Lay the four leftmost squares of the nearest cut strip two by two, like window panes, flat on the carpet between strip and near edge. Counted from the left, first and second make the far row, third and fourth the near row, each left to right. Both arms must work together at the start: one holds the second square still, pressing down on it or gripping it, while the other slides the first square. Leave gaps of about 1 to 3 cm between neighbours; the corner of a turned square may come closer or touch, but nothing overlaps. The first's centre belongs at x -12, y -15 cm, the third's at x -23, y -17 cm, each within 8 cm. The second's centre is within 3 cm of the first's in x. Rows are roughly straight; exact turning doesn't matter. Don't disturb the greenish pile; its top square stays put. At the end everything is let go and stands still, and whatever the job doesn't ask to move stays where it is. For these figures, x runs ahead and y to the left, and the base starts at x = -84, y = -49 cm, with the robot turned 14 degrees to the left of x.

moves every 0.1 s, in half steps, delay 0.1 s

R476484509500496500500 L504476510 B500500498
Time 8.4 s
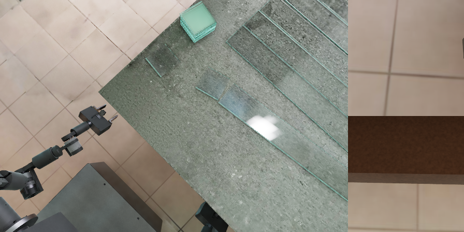C581 R564828182549569553572502430086e484785088 L410842308548570553573501432086e323787222 E500524

R454468516499492499500 L505460514499500499500
R426450527500490497500 L511434526502500496500
R407436533500486497500e507498487 L515414533
R400434537499484499460e523494489 L518408536503500497460
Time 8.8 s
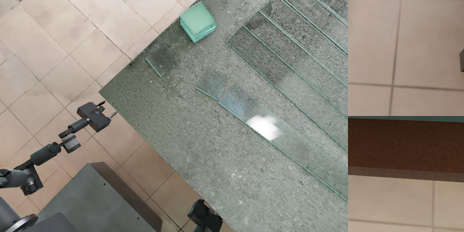C581 R548817189545568558577504436086e481785088 L412827313549569554573501432086e324786229 E500524

R403436535497484497460 L516408537503500497460
R404434536499486496483 L515410536502500496483
R403434537499486496495e508494528 L516408537502502496495
R413440533500486497500e521490527 L515418533502500496500
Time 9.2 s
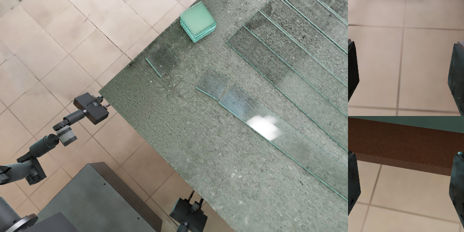C581 R525802197539567563584502446047e481784091 L417806321552566555572501431046e329783240 E500524

R426446527499488496500 L514428529
R447460520500492497500 L508450520501500499500
R464474515 L505466514
R486488505e518494510 L503488506
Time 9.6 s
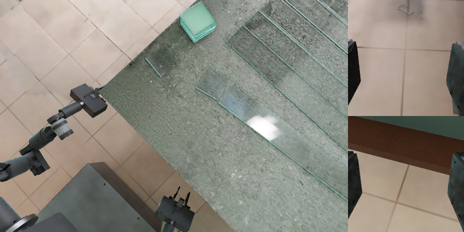C581 R512794201535567565587501451046e482783096 L419793326553564556572501431045e333780248 E500524

Re525494501
R506502497 L499508499
L499508499
R506502497 L499504499
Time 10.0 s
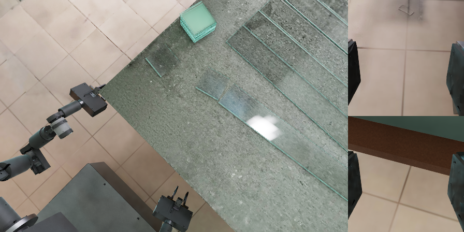C581 R511793202535566566587502452046e484783097 L419792327553563556572501431045e333780249 E500524

R506502497
hold
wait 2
R500486500e503486500 L500486500e499486501
R500472500e503472500 L500472500e499472501
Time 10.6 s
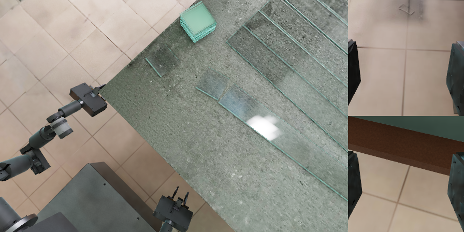C581 R512792202536567565587501451046e484781097 L419791327553564556572501431045e333778249 E500524

R500464500e501464501 L500466500e500464500
R500466500e500464500 L500466500e500464500
R500466500e500464500 L500464500e500464500
R500466500e500466500 L500464500e500466500
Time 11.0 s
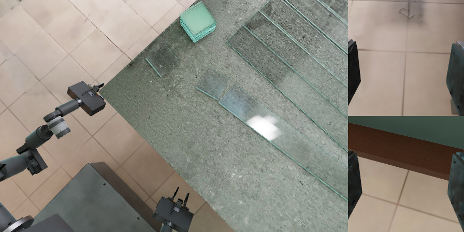C581 R512786202536567565587501451046e485776097 L419785327553564556572501431045e333773249 E500524

R500464500e500466500 L500466500e500466500
R501464499e500464500 L500466500e499466499
R500464500e500464500 L500464500e500464500
R500466500e500464500 L500464500e500464500
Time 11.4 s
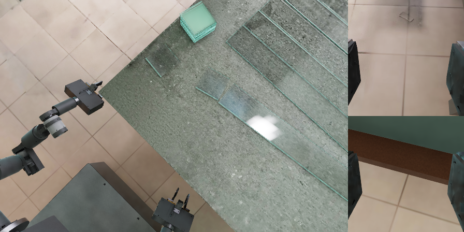C581 R512779202536567565587501451046e485769097 L419778327553564556572501431045e333766249 E500524

R500466500e500466500 L500466500e500466500
R500466500e500466500 L500466500e500466500
R500466500e500464500 L500464500e500464500
R500464500e500464500 L500464500e500464500
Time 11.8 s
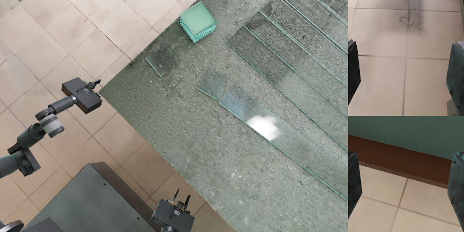C581 R512772202536567565587501451046e485762097 L419771327553564556572501431045e333759249 E500524

R500464500e500466500 L500466500e500466500
R500466500e500466500 L500464500e500466500
R500466500e500464500 L500464500e500464500
R500464500e500464500 L499466501e500464500
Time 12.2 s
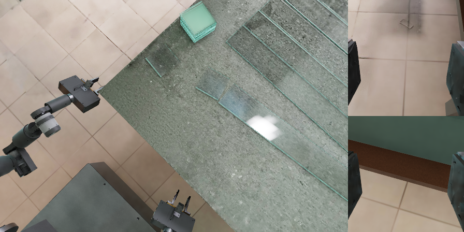C581 R512764202536567565587501451046e485754097 L419763327553564556572501431045e333751249 E500524

R500464500e500464500 L500466500e500466500
R500464500e500466500 L500464500e500466500
R501466499e500466500 L500464500e500466500
R500466500e500466500 L500466500e500464500
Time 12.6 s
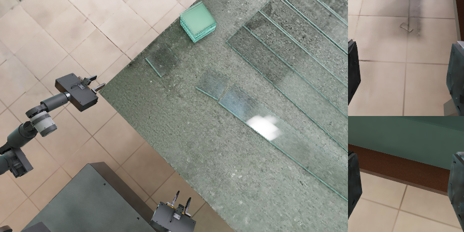C581 R512758202536567565587501451046e485748097 L419757327553564556572501431045e333745249 E500524

R500466500e500464500 L500466500e499464499
R500464500e500464500 L500464500e500464500
R500464500e500464500 L500464500e500464500
R500466500e500466500 L500466500e500466500
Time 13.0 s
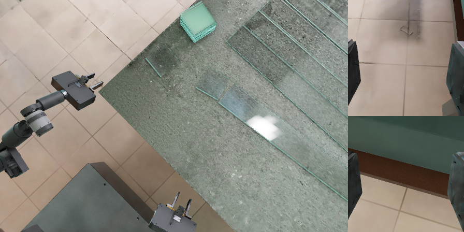C581 R512751202536567565587501451046e485740097 L419750327553564556572501431045e333738249 E500524

R500466500e500466500 L500466500e500466500
R500464500e500466500 L500466500e500466500
R500464500e500464500 L500464500e500464500
R500466500e500464500 L500464500e500464500
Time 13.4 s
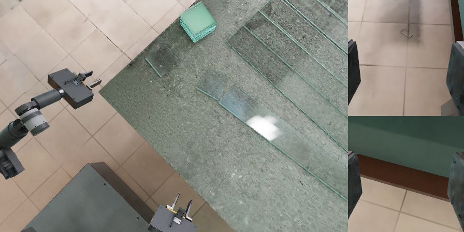C581 R512744202536567565587501451046e485734097 L419743327553564556572501431045e333731249 E500524

R500466500e500466500 L500466500e500466500
R500466500e500466500 L500466500e500466500
R500464500e500464500 L500464500e500464500
R500464500e500464500 L500464500e500464500
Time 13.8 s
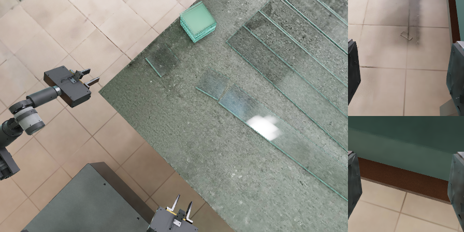C581 R512737201536567565587501451046e485727097 L419736327553564556572501431045e333724249 E500524

R500464500e500466500 L500466500e500466500
R500466500e500466500 L500466500e500466500
R500466500e500464500 L500464500e500464500
R500466500e500464500 L500464500e500464500
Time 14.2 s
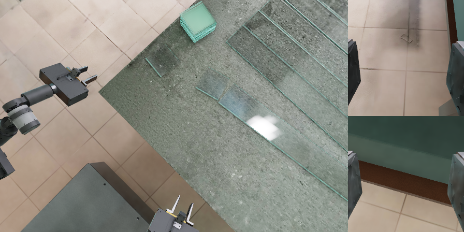C581 R512730201536567565587501451046e485720097 L419729327553564556572501431045e333717249 E500524

R501464499e500464500 L500464500e500464500
R500464500e500466500 L500466500e500466500
R500466500e500466500 L500466500e500466500
R500466500e500464500 L500466500e500466500
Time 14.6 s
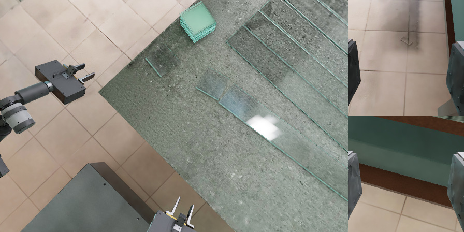C581 R512722202536567565587501451046e485712097 L419722327553564556572501431045e333709249 E500524

R500464500e500464500 L500464500e500464500
R500464500e500464500 L500464500e500464500
R500466500e500466500 L500466500e500466500
R500466500e500466500 L500466500e500466500
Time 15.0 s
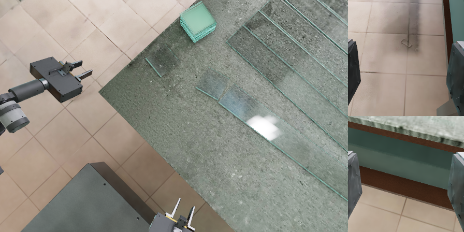C581 R512716202536567565587501451046e485705097 L419715327553564556572501431045e333703249 E500524

R500464500e500464500 L500464500e500464500
R500464500e500464500 L500464500e500464500
R500464500e500464500 L500464500e500466500
R500466500e500466500 L500466500e500466500
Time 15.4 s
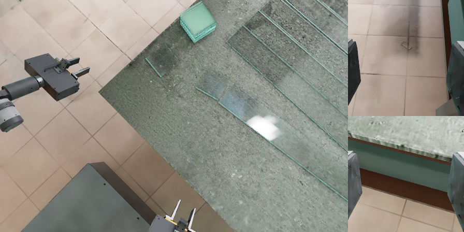C581 R512709202536567565587501451046e485698097 L419708327553564556572501431045e333696249 E500524

R500466500e500466500 L500466500e500466500
R500466500e500464500 L500464500e500464500
R500476500e500476500 L500476500e500476500
R500490500e500490500 L500490500e500490500
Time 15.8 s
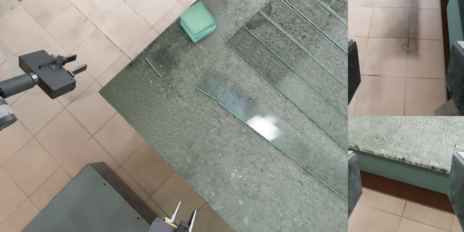C581 R512702202536567565587501451046e485692097 L419702327553564556572501431045e333690249 E500524

Re500498500 Le499498499
Re499498499 Le499498499
Re499498499 Le499498499
Re500498500 Le499498499
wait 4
E500618
E500618
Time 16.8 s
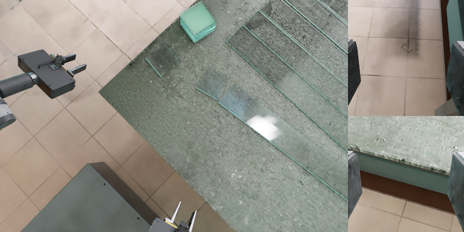C581 R512702201536567565587501451046e485692097 L419701327553564556572501431045e333689249 E500527

E500571
E500517
hold
hold
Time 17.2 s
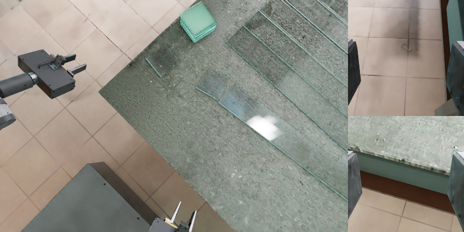C581 R512702201536567565587501451046e485692098 L419701327553564556572501431045e333689249 E500548

B504503500
B509505500
B513508500
B516510500
B516511499
B516511499
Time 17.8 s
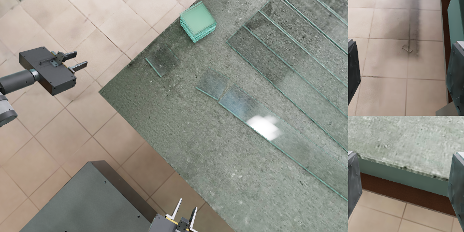C581 R513702205536567565587501451046e486692101 L420701331553564556572501431045e334689253 E500548

B516511499
B516511499
B516511499
B516511499
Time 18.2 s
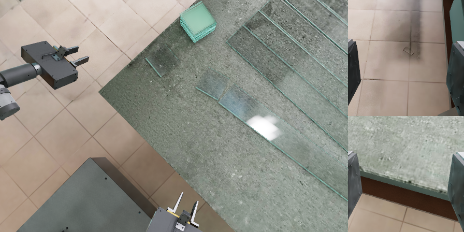C581 R514702209536567565587501451046e486692105 L421701335553564556572501431045e335689257 E500548

B517511500
B517511500
B517511499
B516511499
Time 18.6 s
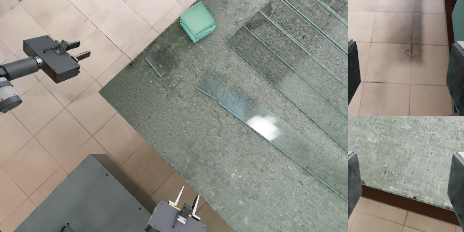C581 R515702214536567565587501451046e487692110 L422701340553564556572501431045e336689262 E500548

B516511499
B516511499
B516511499
B516511499
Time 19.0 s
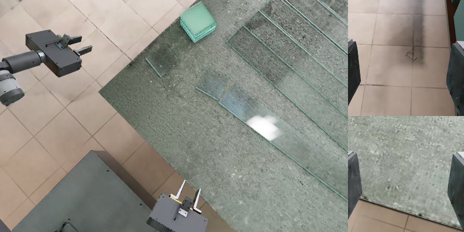C581 R516702219536567565587501451046e488692115 L424701345553564556572501430045e337689267 E500548

B516511500
B516511500
B517511499
B517511499
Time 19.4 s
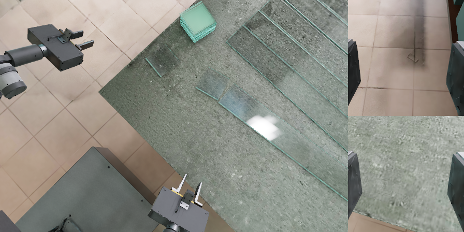C581 R517702224536567565587501451046e489692120 L425701349553564556572501430045e338689272 E500548

B517511499
B516511499
B516511499
B516511499
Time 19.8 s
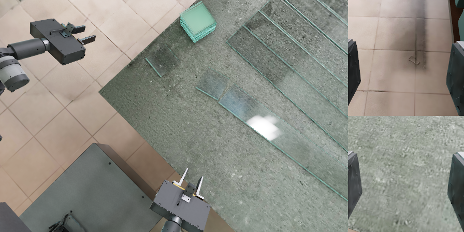C581 R518702229536567565587501451046e490692125 L426701354553564556572501430045e340689277 E500548

B516511499
B516511499
B516511500
B516511500
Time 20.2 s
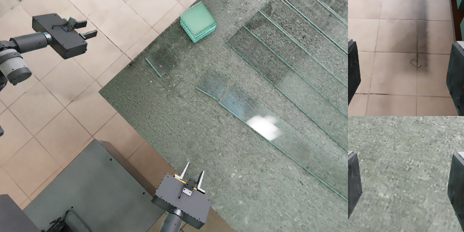C581 R519702233537567565587501450046e491692129 L427701359553564556572501430045e341689282 E500548

B517511499
B517511499
B517511499
B516511499
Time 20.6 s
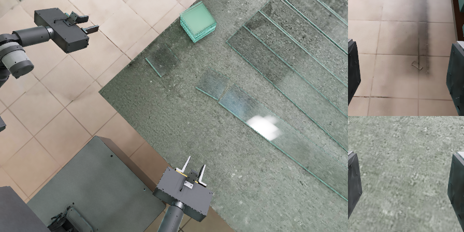C581 R521702239537567565587501450046e492692135 L429701365553564555571501430045e342689288 E500548

B516511499
B516510499
B516510499
B516511500
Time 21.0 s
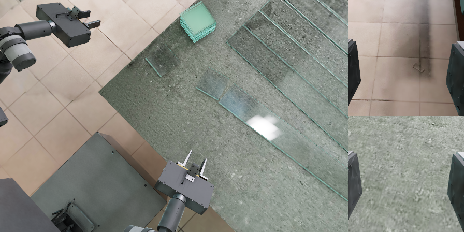C581 R522702243537567565587501450046e493692139 L430701369554564555571501430045e343689292 E500548

B516511500
B517511499
B517511499
B517511499
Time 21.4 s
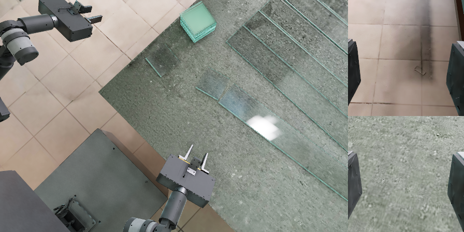C581 R523702248537567565587501450046e494692144 L431701374554564555571501430045e344689297 E500548

B516511499
B516511499
B516511499
B516511499
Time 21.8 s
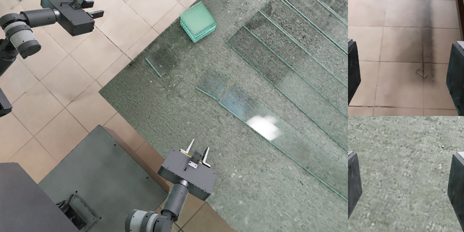C581 R524702253537567565587501450046e495692149 L433701379554564555571501430045e346689303 E500548

B516511500
B516511500
B517511499
B517511499
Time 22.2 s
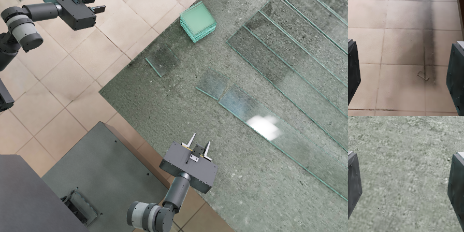C581 R525702257537567565587501450046e496692153 L434701384554564555571501430045e347689307 E500548

B517511499
B516511499
B516511499
B512508500
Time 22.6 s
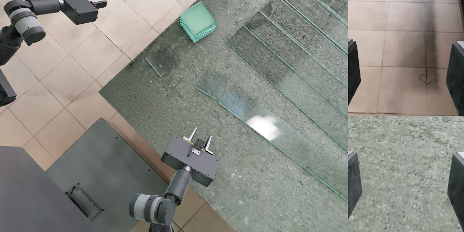C581 R526702262537567565586501450046e497692158 L435701389554564555571501430045e348689312 E500548

B508505500
B504503500
hold
hold
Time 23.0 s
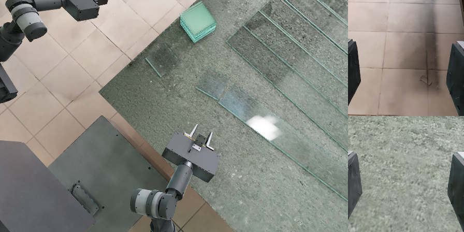C581 R527702264537567565586501450046e499691161 L436701391554564555571501430045e349689314 E500548

hold
R508498525504492499500 L514500475500508497500
R518498552510486496500 L529500452501514496500
R528498579516480493500 L544500425503520494500
R533500599518474493500e565474506 L557500407503526492500
R534498593518476493500e568464509 L560502401503528492500
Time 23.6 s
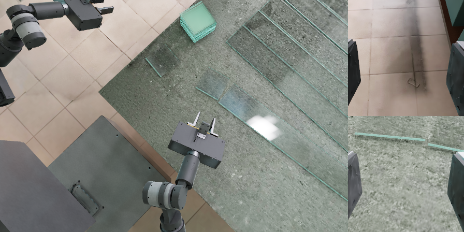C581 R531701278530559575592502462046e504689162 L444701379563560549562500421045e347691311 E500548

R531496582516480493500 L563504404504528493500
R517496545507490496500 L534502446501516496500
R504496510e528484497 L503498486e399406665
R506500517504496499500e537478497 L521496453503512497500e407400668
